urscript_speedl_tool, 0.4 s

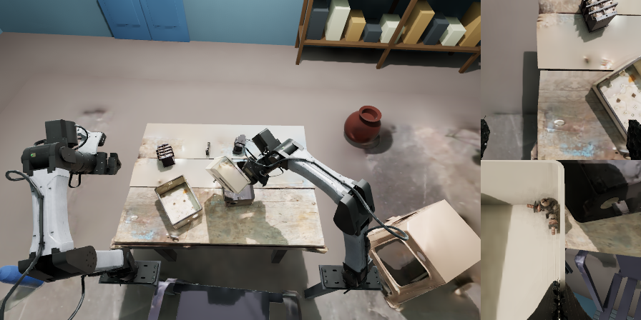R -1 811 429, -67 73 -14, 68 53 -50, 3. L -447 690 429, 2 88 47, 100 -1 -2, 94. Camera 990, 0 84 54, 100 0 0

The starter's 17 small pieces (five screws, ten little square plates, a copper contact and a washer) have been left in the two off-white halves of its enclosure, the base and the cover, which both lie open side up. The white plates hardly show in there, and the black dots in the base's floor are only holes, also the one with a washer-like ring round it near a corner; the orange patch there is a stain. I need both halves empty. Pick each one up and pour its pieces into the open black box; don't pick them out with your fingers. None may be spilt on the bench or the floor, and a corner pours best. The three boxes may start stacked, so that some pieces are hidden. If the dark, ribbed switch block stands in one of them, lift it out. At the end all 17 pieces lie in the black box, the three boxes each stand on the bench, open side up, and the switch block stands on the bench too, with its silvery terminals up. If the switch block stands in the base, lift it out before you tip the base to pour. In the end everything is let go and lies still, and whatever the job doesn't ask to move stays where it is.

speedl(in_tool([0.058, 0.012, -0.016, 0.20, -0.50, 0.28]), a=5) # right
rq_move(255) # right
speedl(in_tool([0.000, 0.000, 0.000, 0.00, 0.00, 0.00]), a=5) # left
rq_move(0) # left
